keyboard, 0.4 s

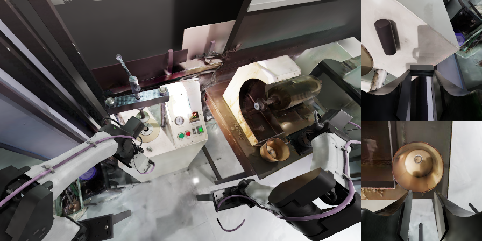R 545 590 204, 50 85 19, 37 0 -93, 34. L -188 689 182, -2 100 0, -52 -2 -86, 32. Camera 732, 8 89 46, 100 -10 0

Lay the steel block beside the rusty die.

R> x1 L> f13 s1 x32
